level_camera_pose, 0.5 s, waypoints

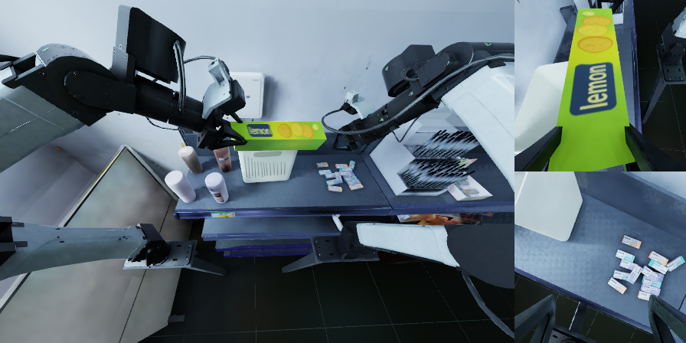R 281 293 342, -15 91 38, 89 -3 45, 84. L -37 213 279, 78 56 27, 15 24 -96, 47. Camera 553, 1 79 61, 100 -2 0
R570573335485591538589497545084 L491553320578556527515524404047

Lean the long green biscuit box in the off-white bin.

R578575338491592539597499525084 L489545333562569536516534407020
